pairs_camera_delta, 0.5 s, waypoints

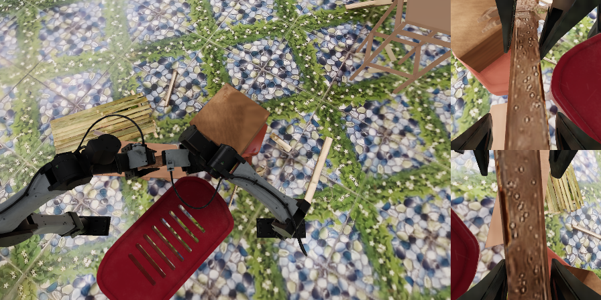R -149 23 772, -63 3 78, -11 -99 -5, 39. L -237 35 750, 67 -2 74, 23 96 -18, 56. Camera 1199, 0 -27 -96

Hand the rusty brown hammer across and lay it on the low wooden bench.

R: position x=+0 y=+0 z=+0 rotation rx=+0.0 ry=+0.1 rz=+0.0 grip=-39 | L: position x=-3 y=+6 z=+18 rotation rx=-1.4 ry=-2.4 rz=+0.7 grip=-1
